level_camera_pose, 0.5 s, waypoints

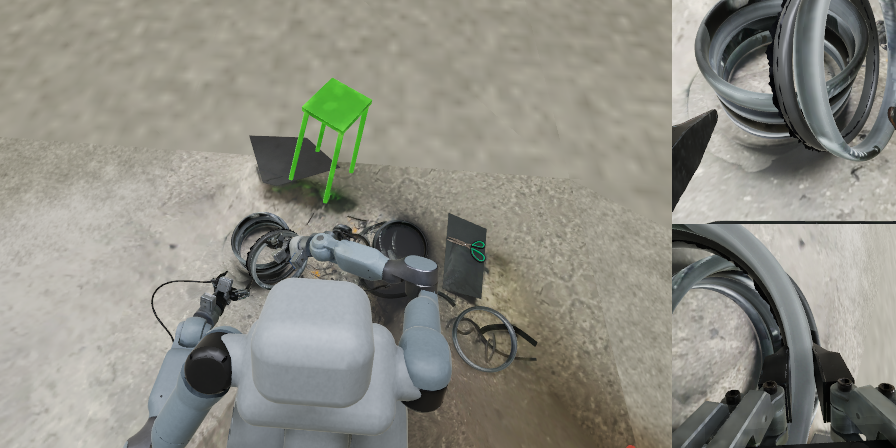R -260 1257 481, -80 53 27, -40 -81 43, 15. L -344 1245 343, 24 59 77, 95 4 -32, 101. Camera 1483, 2 91 41, 100 -2 0
R435814370420553527460419543015 L414811336524559577595504468101

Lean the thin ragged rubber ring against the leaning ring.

R435815371420554526460420544048
